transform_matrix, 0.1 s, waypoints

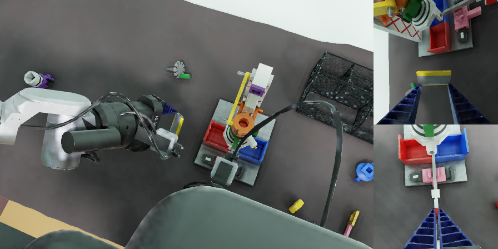R 255 6 60, 51 0 -86, -4 -100 -2, 6. L 363 155 96, 48 -50 -72, -82 4 -57, 49. Camera 114 21 892, 30 12 -95, 36 -93 0
right matrix: 0.858 -0.039 0.512 0.255 -0.044 -0.999 -0.001 0.006 0.512 -0.022 -0.859 0.060; gripper: 0.006
left matrix: -0.312 -0.817 0.485 0.363 -0.867 0.037 -0.496 0.155 0.388 -0.575 -0.720 0.096; gripper: 0.049

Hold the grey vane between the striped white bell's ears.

right matrix: 0.857 -0.036 0.514 0.255 -0.044 -0.999 0.004 0.006 0.513 -0.026 -0.858 0.060; gripper: 0.000
left matrix: -0.270 -0.866 0.421 0.362 -0.656 -0.154 -0.739 0.132 0.705 -0.476 -0.526 0.096; gripper: 0.038
